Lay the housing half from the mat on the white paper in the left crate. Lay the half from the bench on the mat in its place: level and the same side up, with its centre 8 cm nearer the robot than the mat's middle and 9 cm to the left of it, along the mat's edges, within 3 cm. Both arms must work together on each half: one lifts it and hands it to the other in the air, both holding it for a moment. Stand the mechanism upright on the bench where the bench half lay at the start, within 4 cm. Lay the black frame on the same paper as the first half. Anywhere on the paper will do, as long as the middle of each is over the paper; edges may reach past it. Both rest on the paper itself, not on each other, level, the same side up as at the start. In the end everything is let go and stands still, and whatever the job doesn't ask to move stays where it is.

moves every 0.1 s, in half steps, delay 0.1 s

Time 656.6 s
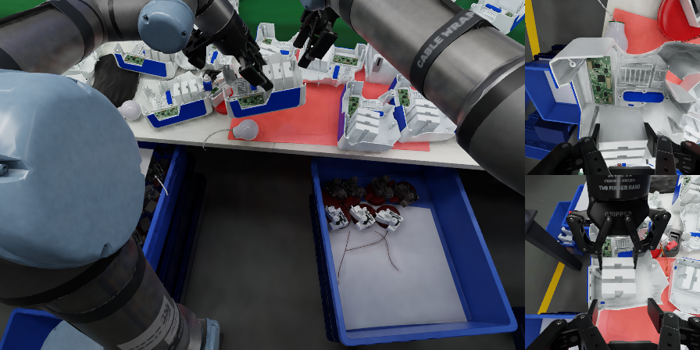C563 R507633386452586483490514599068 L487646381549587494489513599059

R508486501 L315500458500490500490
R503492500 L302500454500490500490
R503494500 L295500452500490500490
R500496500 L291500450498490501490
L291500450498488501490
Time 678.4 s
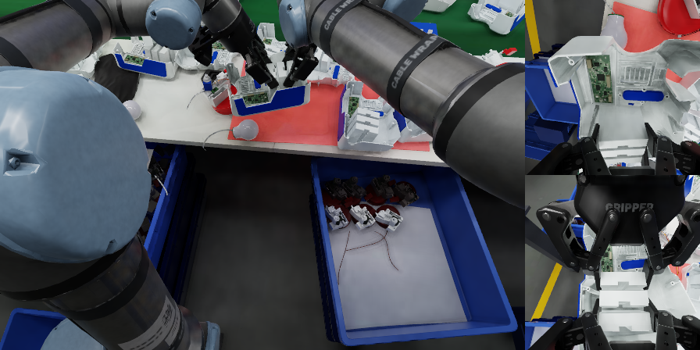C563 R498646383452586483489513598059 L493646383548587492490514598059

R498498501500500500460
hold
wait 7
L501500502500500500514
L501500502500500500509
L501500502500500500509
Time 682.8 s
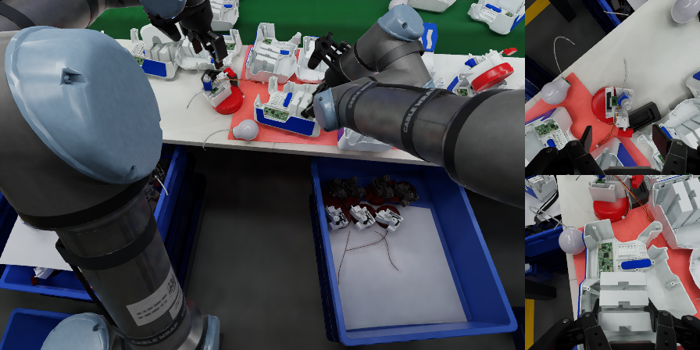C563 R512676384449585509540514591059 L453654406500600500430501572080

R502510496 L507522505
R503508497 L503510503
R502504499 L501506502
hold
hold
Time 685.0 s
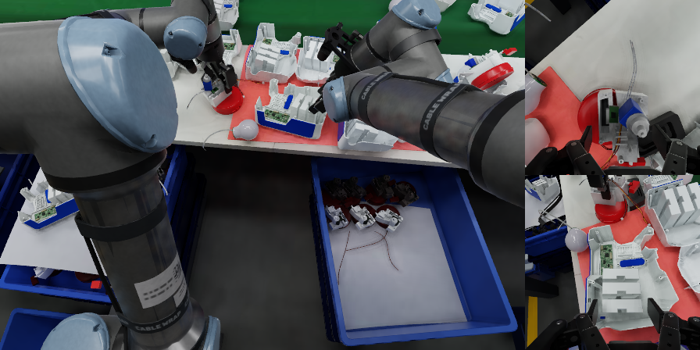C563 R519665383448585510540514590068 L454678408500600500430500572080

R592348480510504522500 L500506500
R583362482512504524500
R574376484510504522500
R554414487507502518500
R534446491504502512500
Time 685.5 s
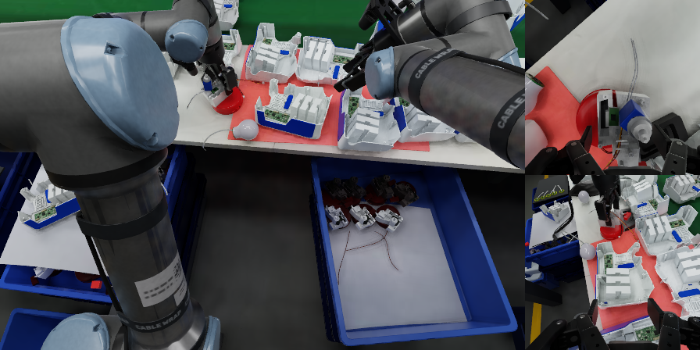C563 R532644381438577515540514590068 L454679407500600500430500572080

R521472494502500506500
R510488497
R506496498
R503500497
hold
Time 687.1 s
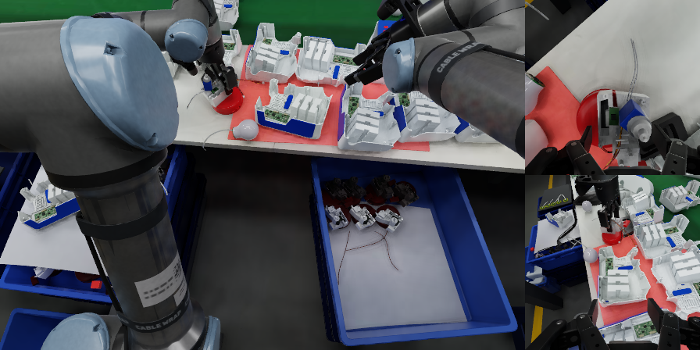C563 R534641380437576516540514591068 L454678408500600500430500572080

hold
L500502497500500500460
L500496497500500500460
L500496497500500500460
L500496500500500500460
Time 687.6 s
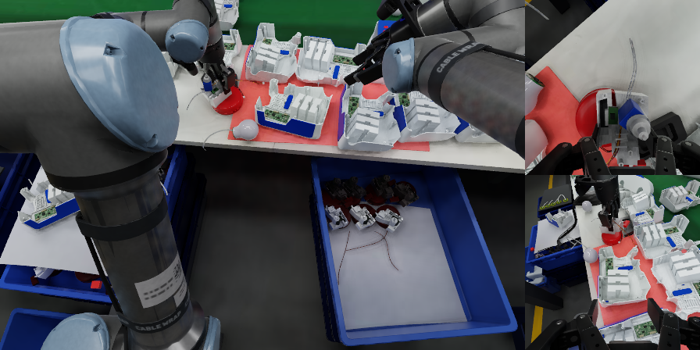C563 R534641380437576516540514591068 L454678407500600500430500572059

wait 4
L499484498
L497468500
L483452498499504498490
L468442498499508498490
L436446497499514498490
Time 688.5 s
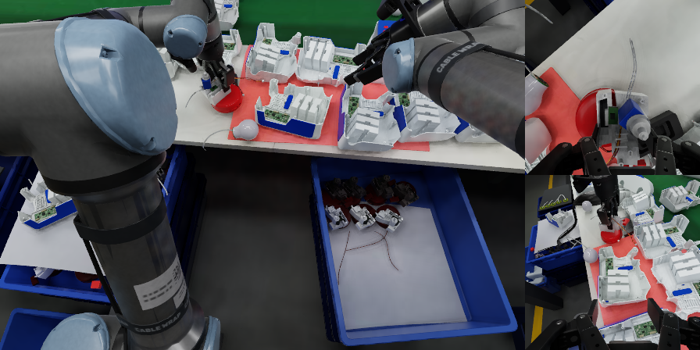C563 R534641380437576516540514591068 L453674407500600500431500572059

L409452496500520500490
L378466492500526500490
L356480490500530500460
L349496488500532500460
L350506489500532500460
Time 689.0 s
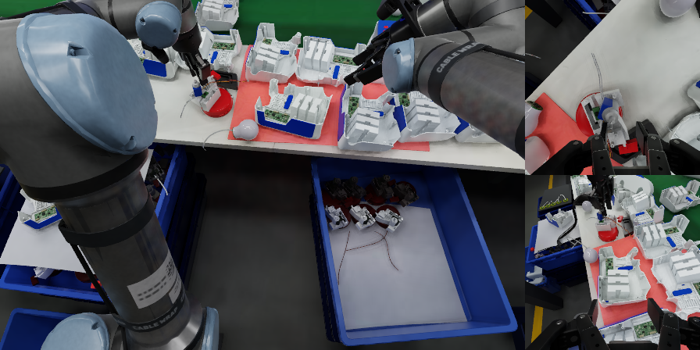C563 R534641380436576516540514591068 L437668407500600500440500580034

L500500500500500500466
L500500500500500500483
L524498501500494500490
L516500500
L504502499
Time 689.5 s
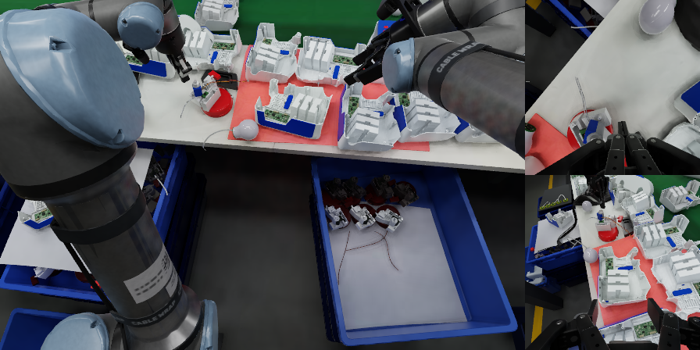C563 R534641380436576516540514591068 L432668406500600500443500582001

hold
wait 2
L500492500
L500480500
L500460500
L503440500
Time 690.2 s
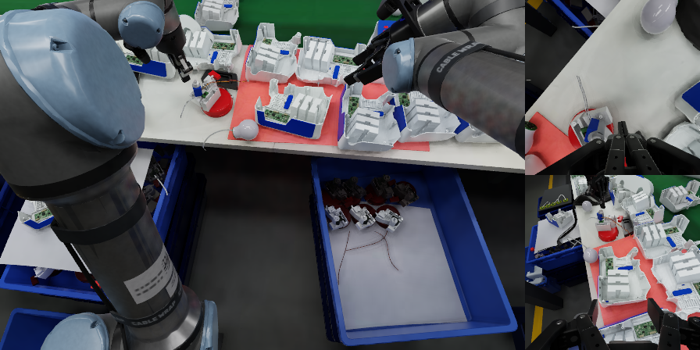C563 R534641380436576516540514591068 L432667406500600500443500582000

L507436499500494500500
L514436499500488500500
L526452497500478500540
L536466494500468500540
L543482493500460500540
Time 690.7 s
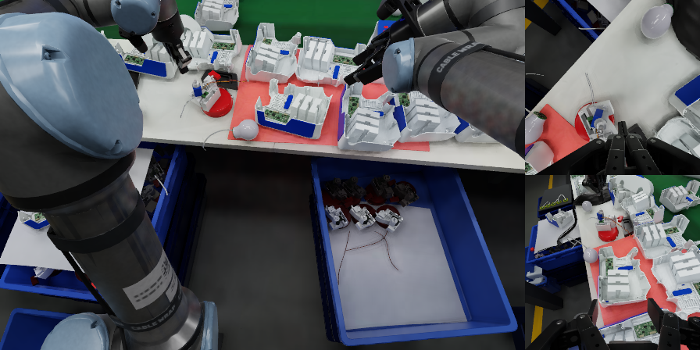C563 R534641380436576516540514591068 L434658406500600500438500578000

L549490491500456500540
L552496491500454500540
L552500491500454500540
L546500494500460500539
L541502493500464500539
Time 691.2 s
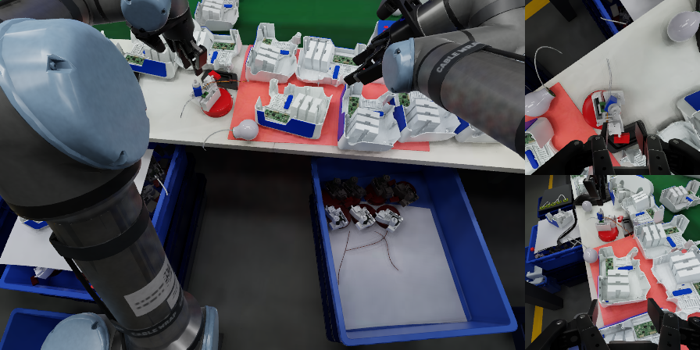C563 R534641380436576516540514591068 L442658405500600499422500562048

L527502496500476500533
L519502498500484500519
L510502500500492500505
L504500499
L503500500
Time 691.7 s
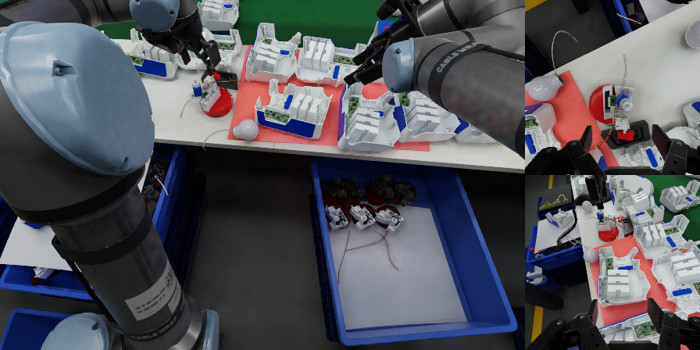C563 R534641380436576516540514591068 L445658404500600499416500554080

hold
hold
L501518502
L503534503
L504556505
L504576502
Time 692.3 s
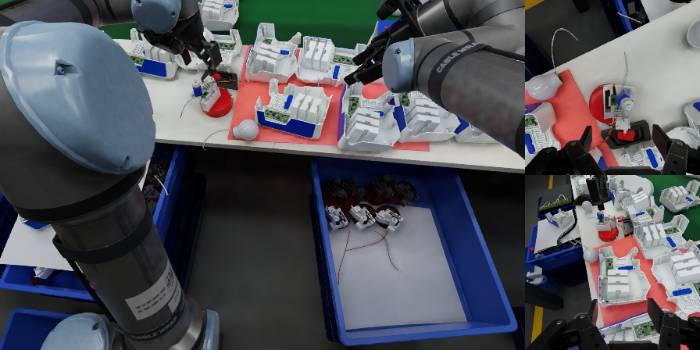C563 R534641380436576516540514591068 L445659405500600500415500553080

L504588502
L503594500
L502590499
L502584499
L499570498
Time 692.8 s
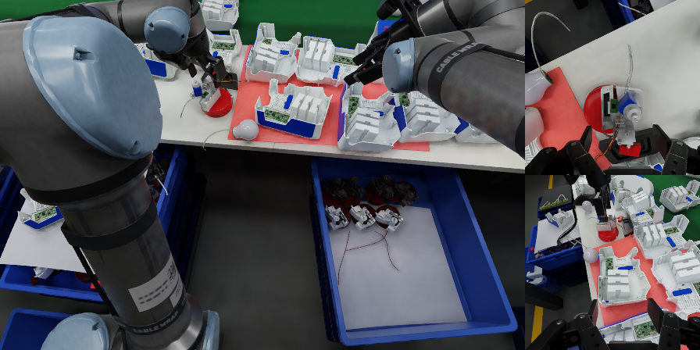C563 R534641380436576516540514591068 L446673405500600499415500553080

L499556498
L499538498
L499524498
L499514498
L499508498
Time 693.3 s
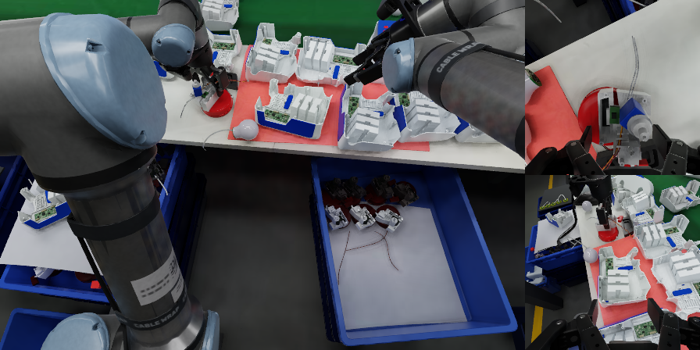C563 R534641380436576516540514591068 L446679405500600499415500553080

L499504498
hold
hold
hold
hold
L500498500500498500460
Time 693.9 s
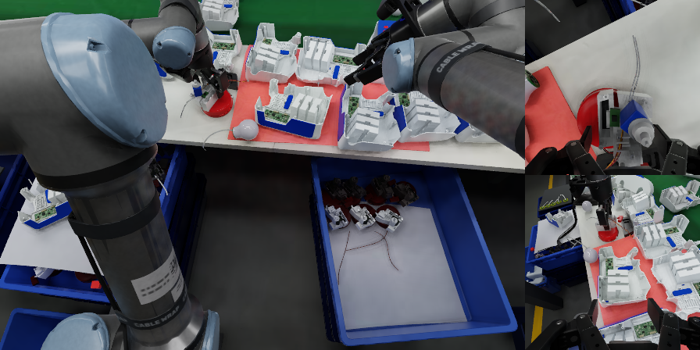C563 R534641380436576516540514591068 L446680405500600499416500554080

L500498500500500500460
L500498500500500500460
hold
L501498502500500500460
L501498502500500500460
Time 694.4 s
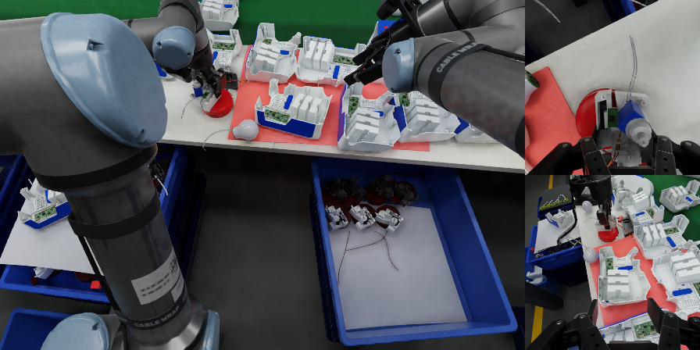C563 R534641380436576516540514591068 L446680405500600499415500553059

L501498502503500500460
L501498502503500500460
hold
hold
hold
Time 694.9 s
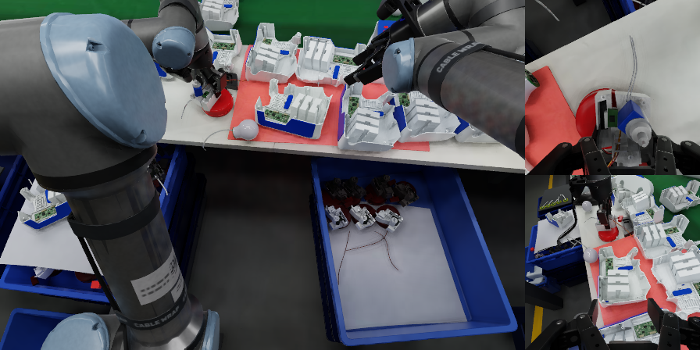C563 R534641380436576516540514591068 L446680405500600500415500553059

hold
L497490500
L494478499497504500490
L479466499497512500490
L464456500497520500490
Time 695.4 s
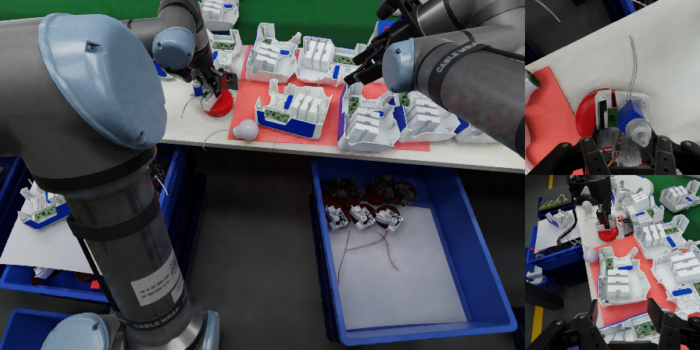C563 R534641380436576516540514591068 L446679405500600500416500554059

L434458501500534500490
L413464503500546500490
L392476502500558500490
L375486501500566500490
L381504498498562501490
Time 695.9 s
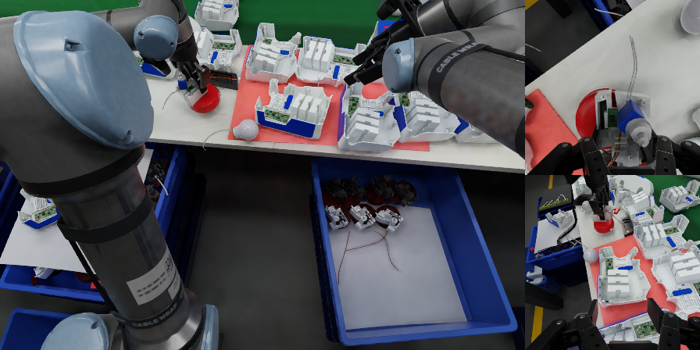C563 R534641380436576516540514591068 L436673405500600500427500569059

L389516499500558500490
L415530499500544500490
L439538500500532500490
L462542500499520498490
L479540499497510500490
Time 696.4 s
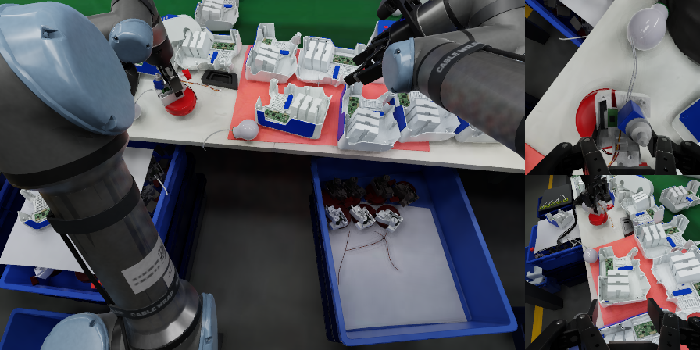C563 R534641380436576516540514591068 L421676405500600500450499586059

L489530499
L493520498
L496514498
L496508498
L497506500
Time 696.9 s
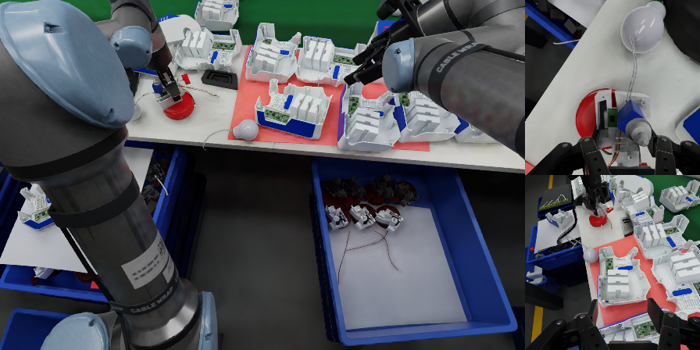C563 R534641380436576516540514591068 L420679405500600500451500587059

L497506500
L497504500
hold
hold
hold
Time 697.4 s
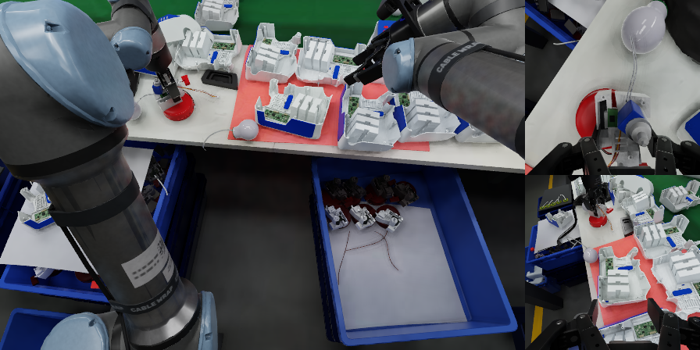C563 R534641380436576516540514591068 L419680405500600499451501587059

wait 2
L500500500502500499519
L500500500502500499519
L500500500502500499519
L502500499500500500519
L502498499500500500519
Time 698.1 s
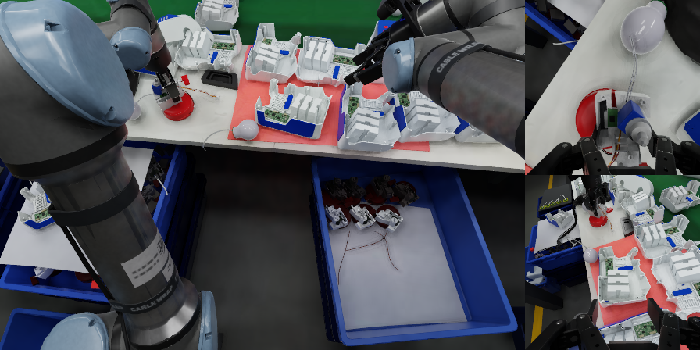C563 R534641380436576516540514591068 L419680405500600499451501587075

hold
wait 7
L498480501
L498460501
L501428502
L503402503501502502500
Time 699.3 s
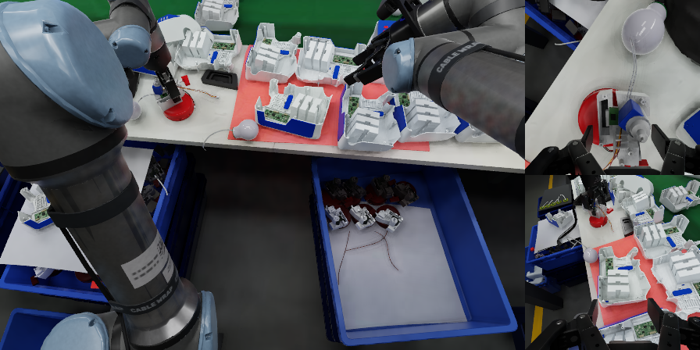C563 R534641380436576516540514591068 L419678405500600499451501587078

L522392508501510504500
L540390514499520506500
L574412525500538510483
L603434535498552514483
L634460546499568518483
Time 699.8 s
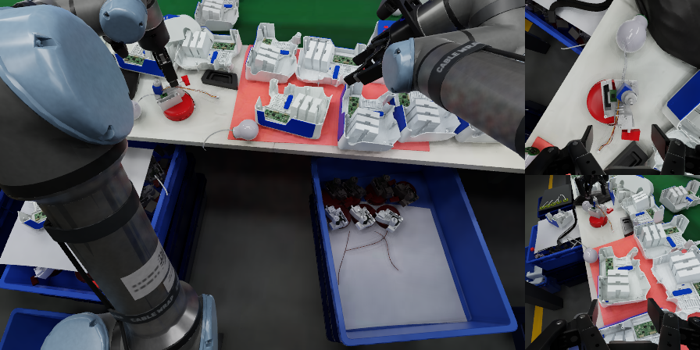C563 R534641380436576516540514591068 L425662407497600499461499592078

L656482554499578521490
L669500557498584522493
L676508559498588522500
L662520555496582521500
L648528550498574520500
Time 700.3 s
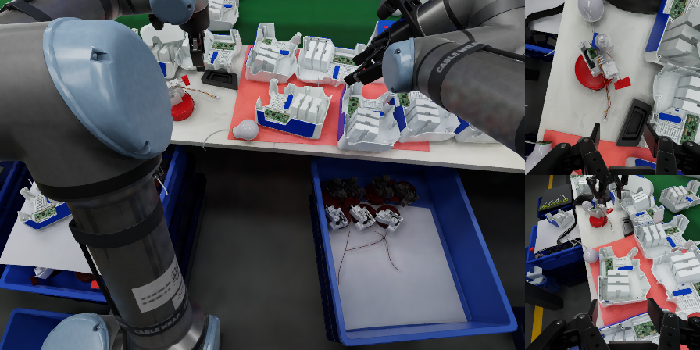C563 R534641380436576516540514591068 L449660415486599502502498600061

L614536537497556515500
L585542529499542511500
L553534519501526507500
L532524511501516504500
L516516507500508503500
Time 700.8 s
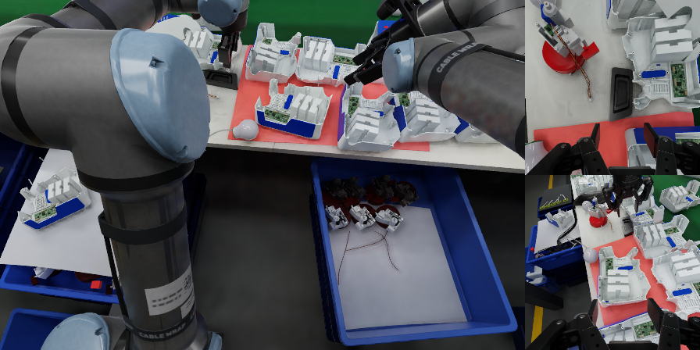C563 R534641380436576516540514591068 L463665420480598506526500596061

L508510504
L503506503
L501504502
hold
hold
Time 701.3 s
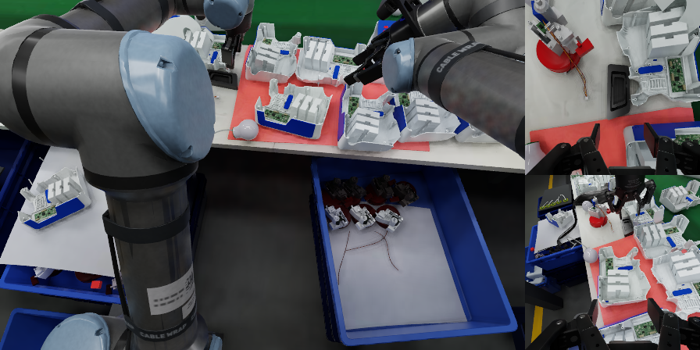C563 R534641380436576516540514591068 L464665420480598506528500596061

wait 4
L496514501
L493526501
L488548502
L484564503500502500500
L483576504
L483582504
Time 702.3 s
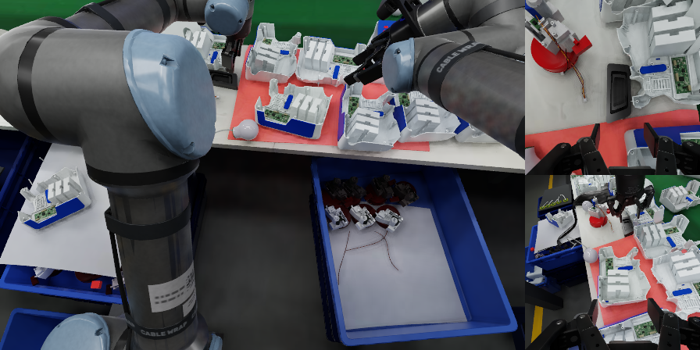C563 R534641380436576516540514591068 L463670420480598506528500596061

L483584504
L483584504
L483578504
L484570503
L487558503
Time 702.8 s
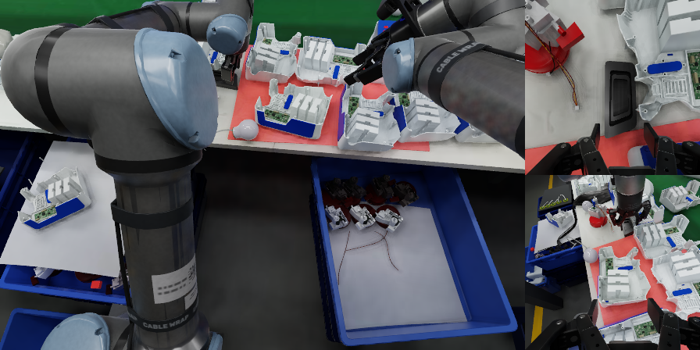C563 R534641380436576516540514591068 L461683421480598506529500596061

L490546503
L493530501
L496520501
L497512500
L497506500
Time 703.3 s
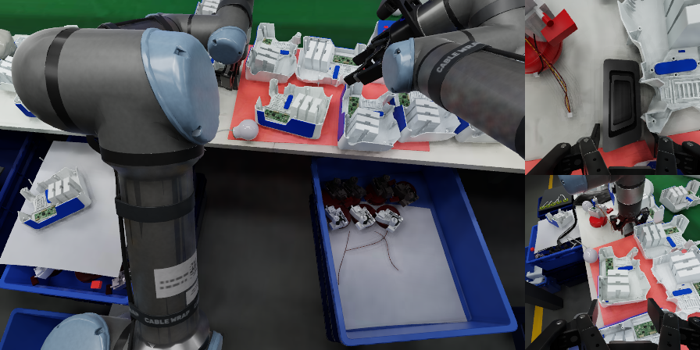C563 R534641380436576516540514591068 L460688422480598506529500596061

L499504498
hold
hold
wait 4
L500500500500500500460
L498498501500500500460
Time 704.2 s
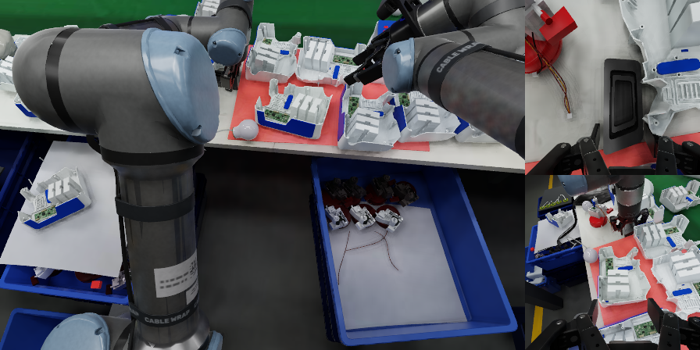C563 R534641380436576516540514591068 L459689421480598506529500596061

L498498501500500500460
L500498500
L500500500500500500460
L500500500500500500460
L500500500500500500460
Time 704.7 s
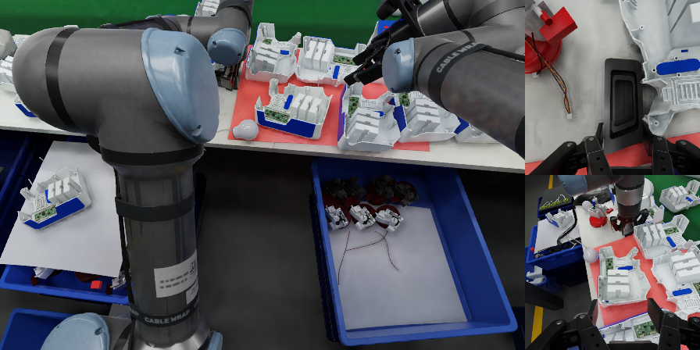C563 R534641380436576516540514591068 L459689421480598506529500596052

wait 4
L501492494
L500484487
L502458478
L506434472
L511400466
L517372463
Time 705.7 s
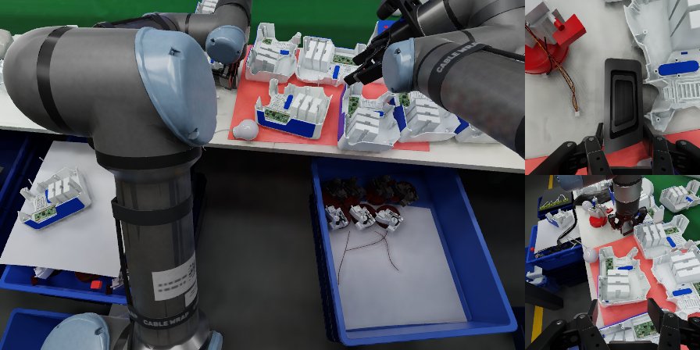C563 R534641380436576516540514591068 L459684419480598506529500596052

L511352450
L506340437
L481352413500496500490
L458370390500492500490
L423410372500484500490
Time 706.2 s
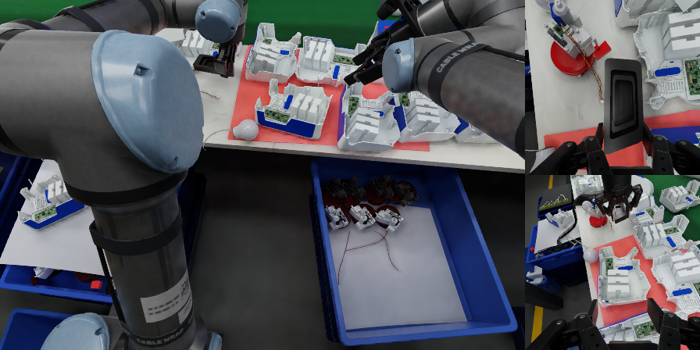C563 R534641380436576516540514591068 L460664411480598506528500596052

L393444360500478500490
L369476353500472500490
L356500349502468499490
L346514347502466499490
L342522345502466499490
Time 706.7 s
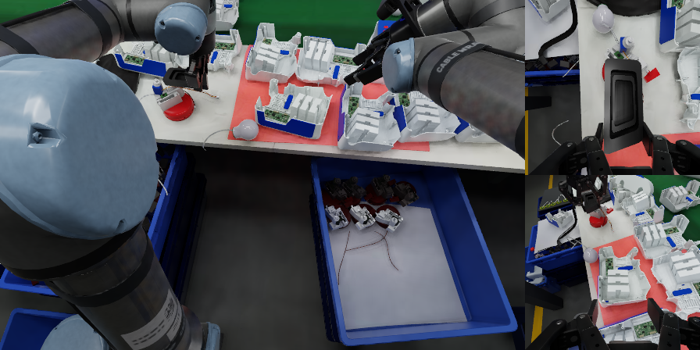C563 R534641380436576516540514591068 L444656391479598503517501599052

L340526346500464500490
L339528344500464500490
L339528344500464500490
L339528344501464502490
L339528344501464502490
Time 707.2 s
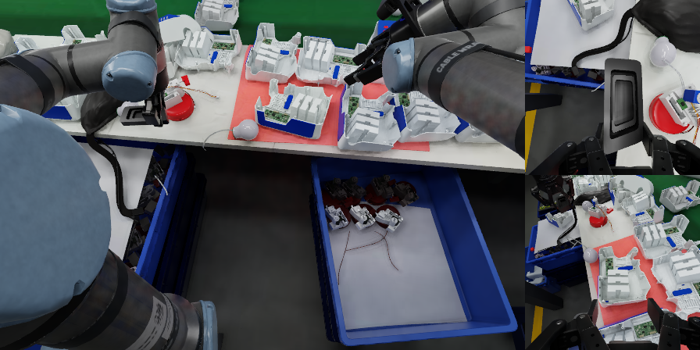C563 R534641380436576516540514591068 L419660367479598499499501600052

L339530344501464502490
L339530344500464500490
L340532346500464500490
L347546351500468500490
L354562356500472500490
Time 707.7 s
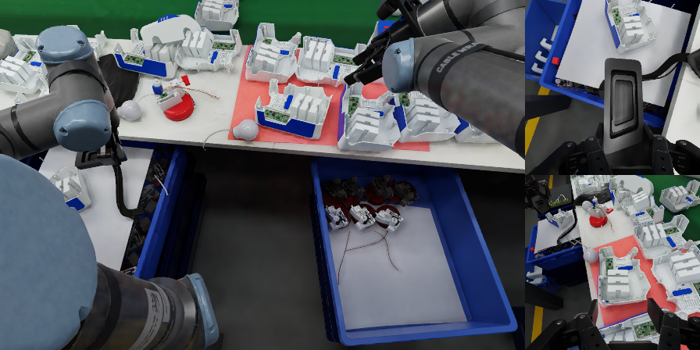C563 R534641380436576516540514591068 L394664344480598495480501598052

L365590367500480500490
L374614375501486502490
L385636385501492502490
L391654390
L405668404
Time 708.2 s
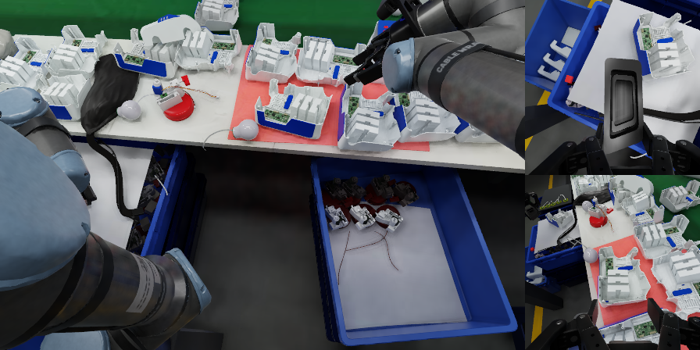C563 R534641380436576516540514591068 L372681323480598493470500595052

L417678416
L440684435
L460686453
L478670469
L491654482
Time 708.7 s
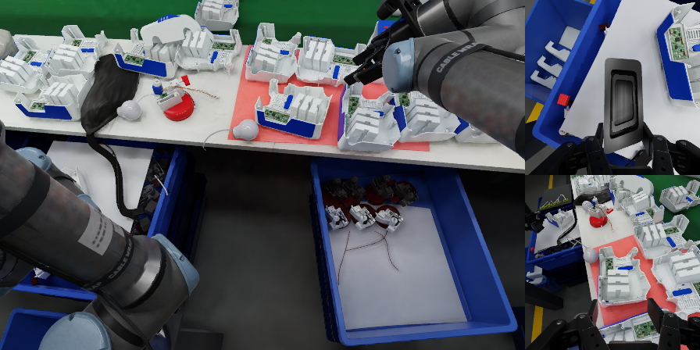C563 R534641380436576516540514591068 L361708313480598493469500595052

L497622490
L501594494
L500560497
L499536498
L500518500
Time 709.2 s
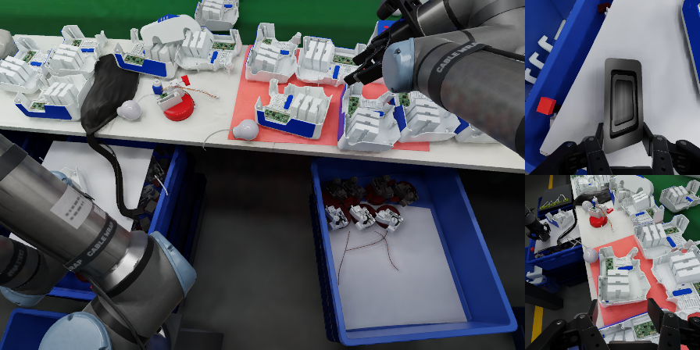C563 R534641380436576516540514591068 L361723312480598493469500595052

L500508500
hold
hold
hold
hold
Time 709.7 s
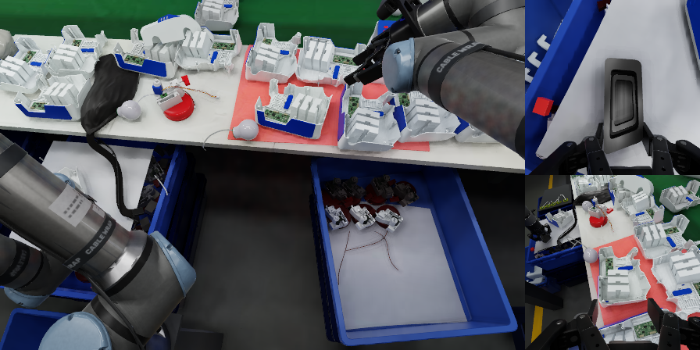C563 R534641380436576516540514591068 L361725312480598493469500595052

hold
L500502500
L500504500
L500504500
L500506500
L500506500
L500506500
L500506500
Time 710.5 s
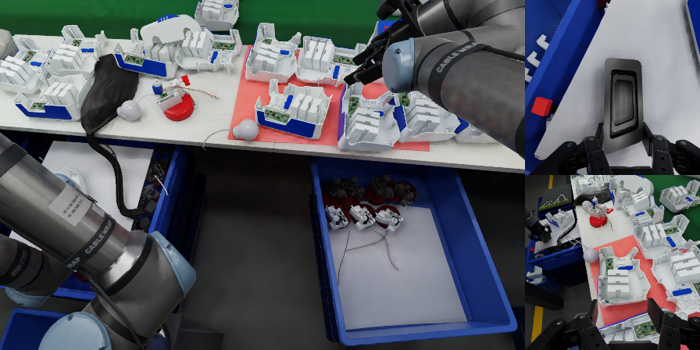C563 R534641380436576516540514591068 L361725312480598494469500595052

L500506500
L500506500
L500506500
L500508500
L500506500
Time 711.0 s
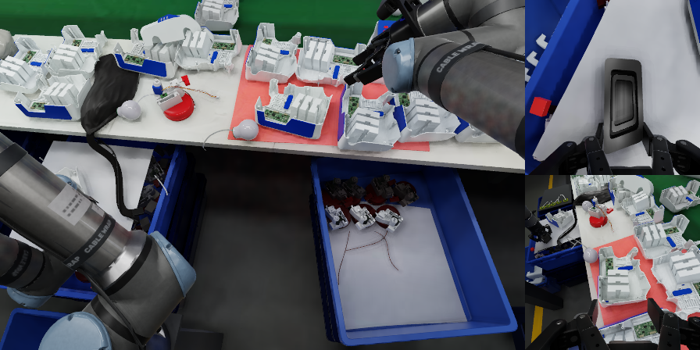C563 R534641380436576516540514591068 L361726312480598494469500595052

L500508500
L500508500
L500506500
L500500500
hold
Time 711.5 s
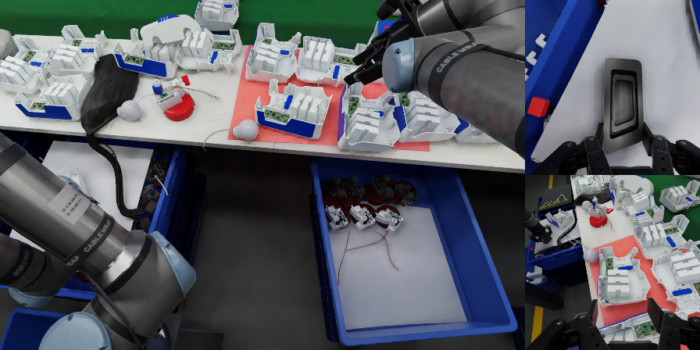C563 R534641380436576516540514591068 L361727312480598494469500595052

hold
L502496499
L502494499
L502492499
L502494499
L500494500
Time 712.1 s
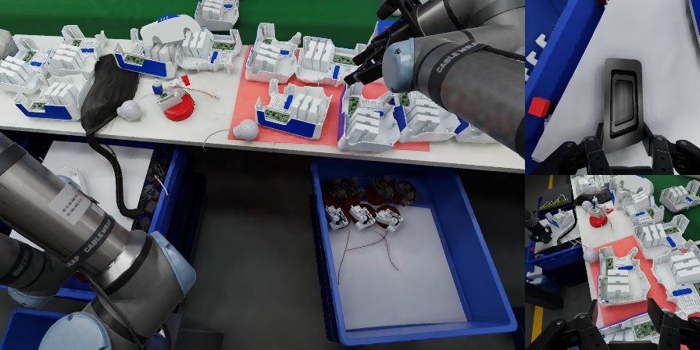C563 R534641380436576516540514591068 L361727312480598494469500595052

hold
hold
L500498500500500500514
L500498500500500500514
L500500500500500500514
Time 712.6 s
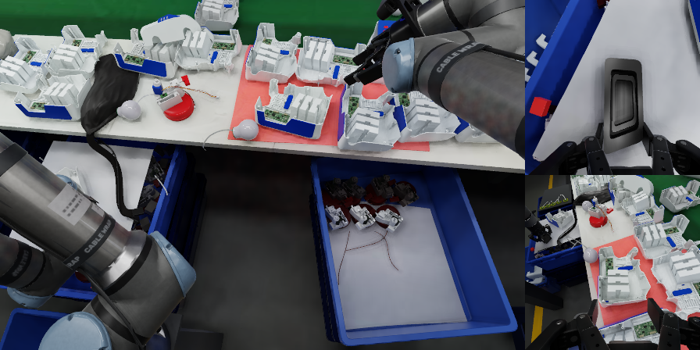C563 R534641380436576516540514591068 L361726312480598494469500595052

L500500500500500500514
L502500499500500500514
hold
hold
hold
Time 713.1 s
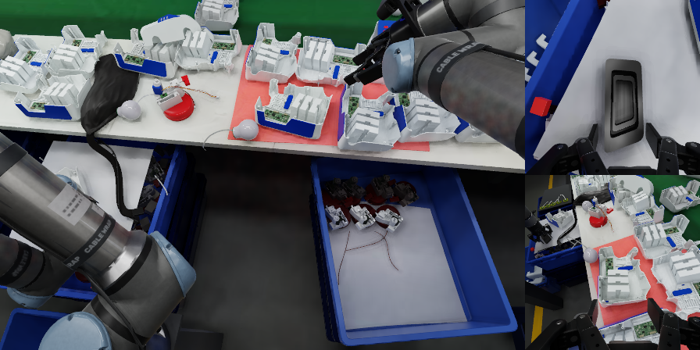C563 R534641380436576516540514591068 L361726312480598494469500595066

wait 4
L500486500
L500470500
L500436500
L500406500
L500370500
L502342499
L502324499
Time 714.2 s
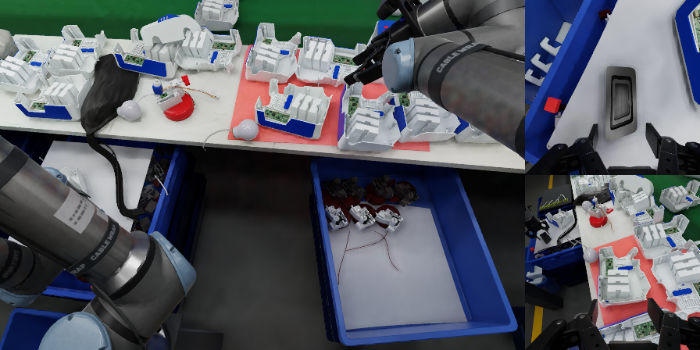C563 R534641380436576516540514591068 L361715312480598494469500595066

L503316497
L503332497
L502350499
L502394499
L502432499
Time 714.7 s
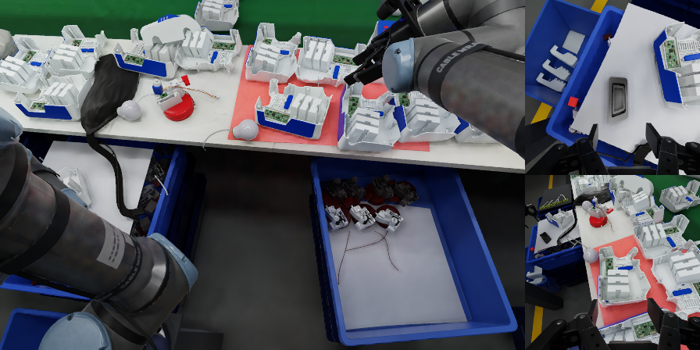C563 R534641380436576516540514591068 L361690312480598494469500595066

L502462499
L500480500
L500492500
hold
L498504501
